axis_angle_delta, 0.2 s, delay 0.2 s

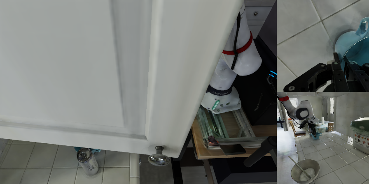R 613 205 54, 24 14 -96, 45 86 23, 5. Camera 422 614 819, -3 -66 -75, -100 4 0

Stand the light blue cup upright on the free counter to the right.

position: -0.5 -0.2 8.4; rotation: -0.32 0.94 0.08 0.9; gripper: 0.0
